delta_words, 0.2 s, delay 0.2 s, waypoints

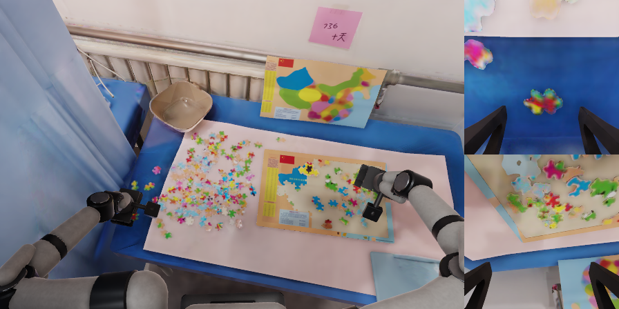R 438 944 424, 18 90 39, -91 0 42, 89. L -330 1076 373, 0 100 1, -20 1 -98, 65. Camera 1101, 0 87 49, 100 0 0

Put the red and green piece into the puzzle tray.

R down 1 away 1 tipaway 0 open 1 L down 7 near 3 tipaway 0 close 7
